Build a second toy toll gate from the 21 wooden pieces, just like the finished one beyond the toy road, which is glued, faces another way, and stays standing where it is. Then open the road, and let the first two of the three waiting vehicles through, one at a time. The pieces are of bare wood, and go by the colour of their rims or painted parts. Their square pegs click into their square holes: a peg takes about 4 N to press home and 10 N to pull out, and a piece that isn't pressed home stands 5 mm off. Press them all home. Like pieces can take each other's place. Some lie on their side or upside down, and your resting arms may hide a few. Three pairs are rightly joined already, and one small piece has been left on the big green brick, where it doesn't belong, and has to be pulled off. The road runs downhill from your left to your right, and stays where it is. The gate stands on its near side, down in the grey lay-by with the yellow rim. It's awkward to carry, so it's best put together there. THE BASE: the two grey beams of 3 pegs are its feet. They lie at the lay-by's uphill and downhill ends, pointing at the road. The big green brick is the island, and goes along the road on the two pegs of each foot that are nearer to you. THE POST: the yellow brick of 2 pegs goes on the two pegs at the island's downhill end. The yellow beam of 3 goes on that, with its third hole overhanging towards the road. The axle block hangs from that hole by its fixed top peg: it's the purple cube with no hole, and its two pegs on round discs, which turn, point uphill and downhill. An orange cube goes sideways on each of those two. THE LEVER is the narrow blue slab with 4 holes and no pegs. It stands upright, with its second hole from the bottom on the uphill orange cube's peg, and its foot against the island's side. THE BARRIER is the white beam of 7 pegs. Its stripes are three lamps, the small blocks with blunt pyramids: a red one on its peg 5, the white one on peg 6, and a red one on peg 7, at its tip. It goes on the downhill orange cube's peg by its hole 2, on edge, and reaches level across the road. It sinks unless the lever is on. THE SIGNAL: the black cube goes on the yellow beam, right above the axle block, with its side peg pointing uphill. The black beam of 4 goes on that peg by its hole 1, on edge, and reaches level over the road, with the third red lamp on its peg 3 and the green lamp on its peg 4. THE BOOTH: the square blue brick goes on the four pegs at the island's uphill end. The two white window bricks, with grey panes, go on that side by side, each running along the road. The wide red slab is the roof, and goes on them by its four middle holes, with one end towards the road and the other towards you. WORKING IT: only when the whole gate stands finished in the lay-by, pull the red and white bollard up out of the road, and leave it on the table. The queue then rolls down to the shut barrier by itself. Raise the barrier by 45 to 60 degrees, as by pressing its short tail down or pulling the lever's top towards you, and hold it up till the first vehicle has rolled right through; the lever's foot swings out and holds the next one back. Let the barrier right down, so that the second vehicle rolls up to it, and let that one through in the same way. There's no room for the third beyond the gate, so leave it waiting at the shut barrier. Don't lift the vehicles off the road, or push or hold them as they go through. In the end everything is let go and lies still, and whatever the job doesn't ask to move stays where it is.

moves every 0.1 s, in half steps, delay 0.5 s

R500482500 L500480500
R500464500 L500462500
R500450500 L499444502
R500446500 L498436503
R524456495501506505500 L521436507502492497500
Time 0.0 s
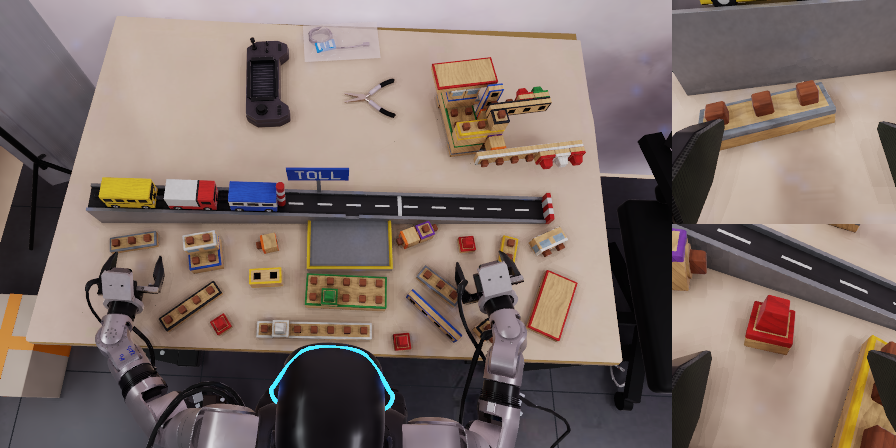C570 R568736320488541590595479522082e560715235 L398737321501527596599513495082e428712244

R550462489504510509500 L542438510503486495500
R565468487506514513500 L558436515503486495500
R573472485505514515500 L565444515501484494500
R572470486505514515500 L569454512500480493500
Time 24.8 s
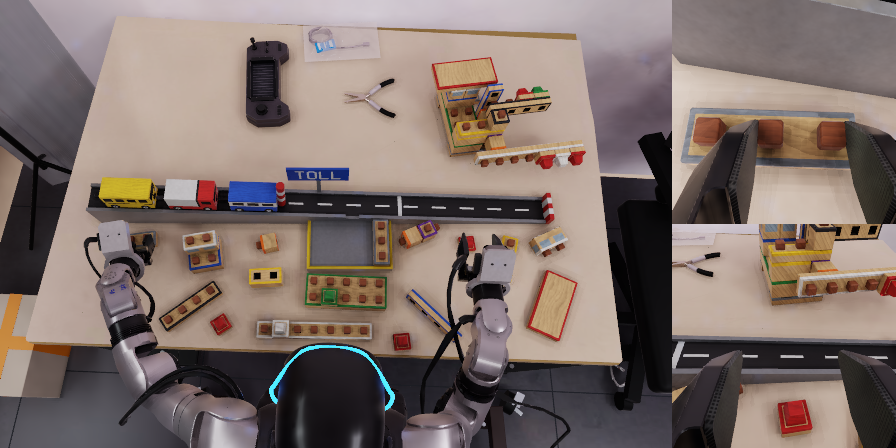C570 R561709323504527596600499496051e551720246 L396740331488565575599501515045e423701258

L557442484508530498490
L559452485507530500490
L566458485507534500490
L550466489506526501490
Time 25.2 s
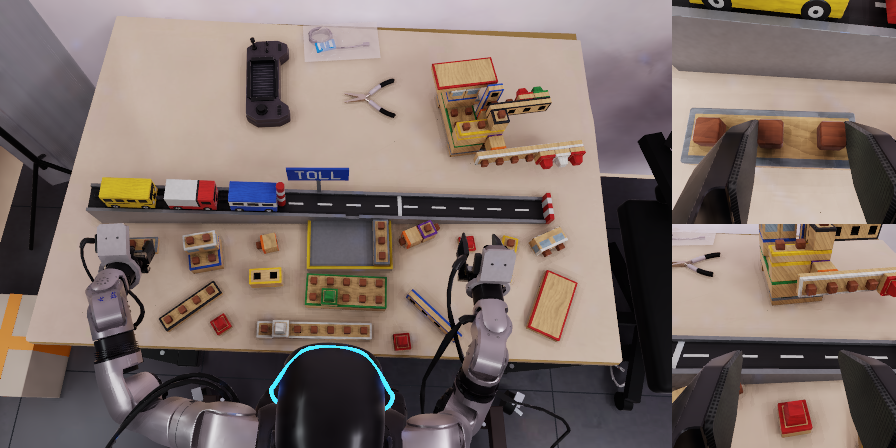C570 R561709323504527596600499496051e551720246 L405726324499567574600501500045e419698251

L552470493506528501490
L563476495506534501490
L546480496506526501490
L552484498504528500490
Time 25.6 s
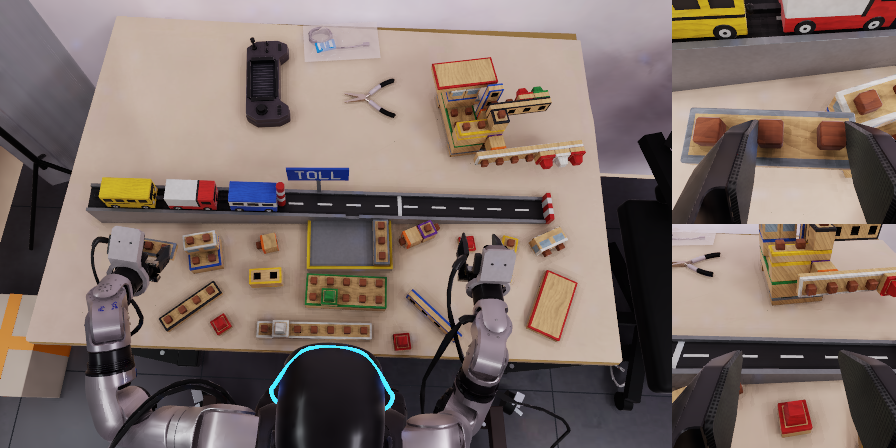C570 R561709323504527596600499496051e551720246 L417720320516566573598499479045e417695246

L562486496504534500490
L579486495504542500490
L584484495504544500490
L584484495504544500490
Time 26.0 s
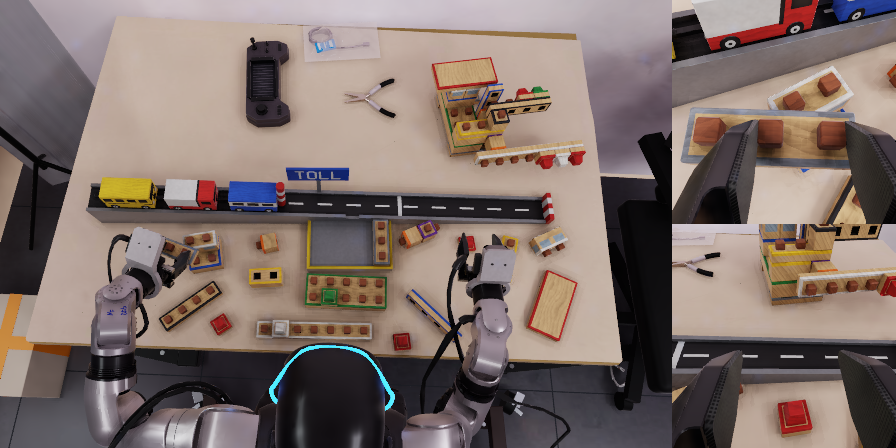C570 R561709323504527596600499496051e551720246 L427718318530565570592499462045e417694245

L582488494503544502490
L582492494503544502490
L580492493503544502490
L578494492503544502490
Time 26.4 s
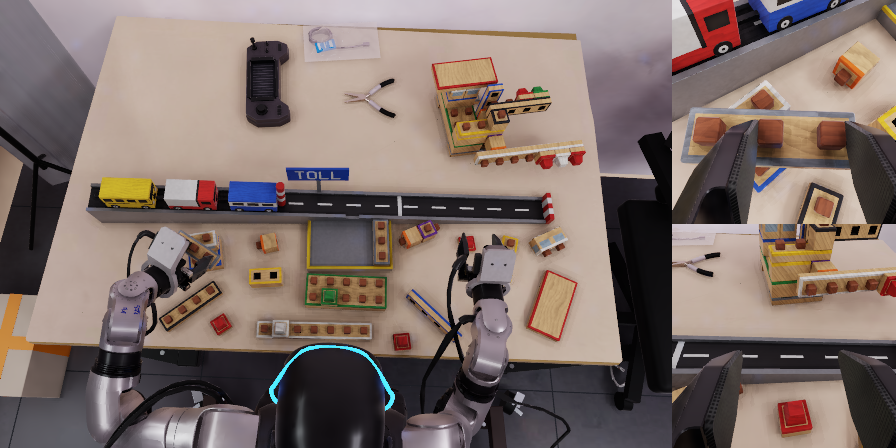C570 R561709323504527596600499496051e551720246 L439717317545565561581499442045e417693247

L578496492502544501490
L580502497502542501490
L578508501500542500490
L545508505502526501490
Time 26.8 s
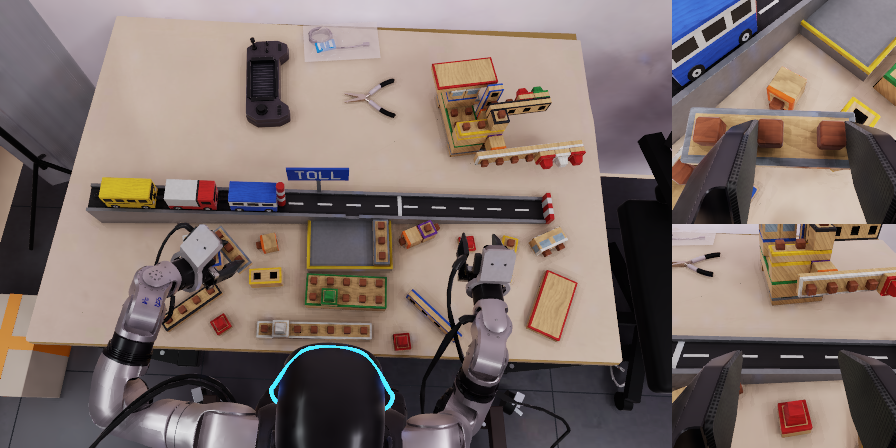C570 R561709323504527596600499496051e551720246 L455716315561564547562499421045e418691253

L542512510502524501490
L553514516503528499490
L546508520504524500490
L535520523503520502490
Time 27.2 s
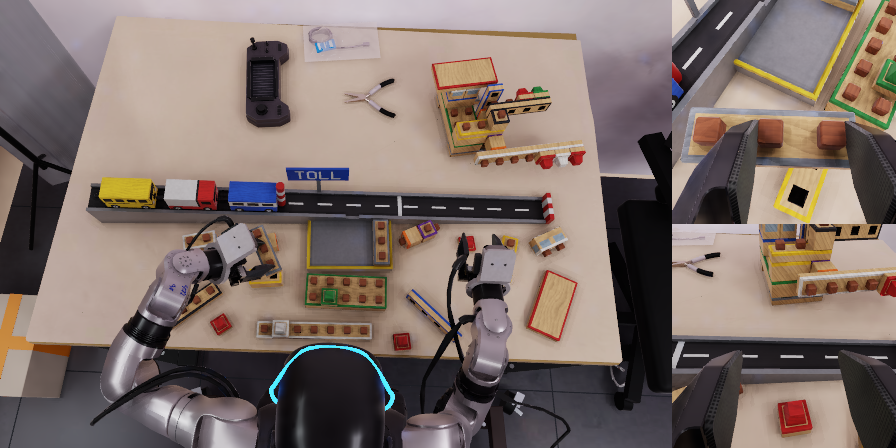C570 R561709323504527596600499496051e551720246 L471716314571564528537499407045e421692261

L534522524503520499490
L537520528504520498490
L526518527504516500490
L514508520504508500490
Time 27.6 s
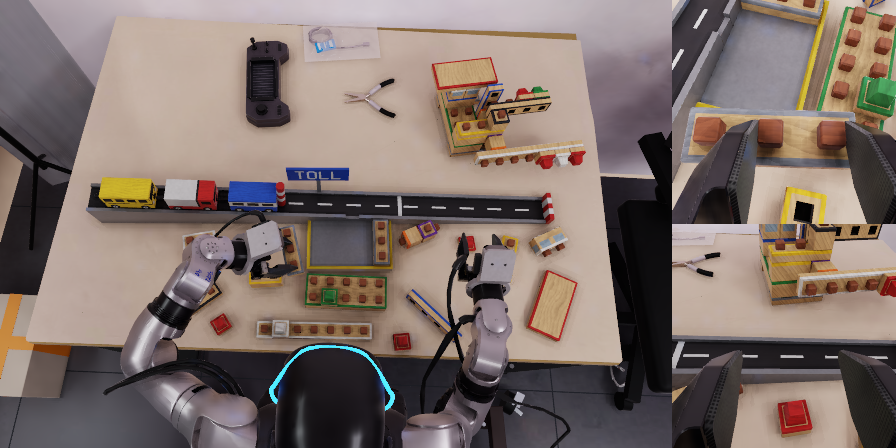C570 R561709323504527596600499496051e551720246 L480719315575564514520498402045e427694269

L510504519505504499490
L510502519505504499490
L511502520506504497490
L507500520506504497490
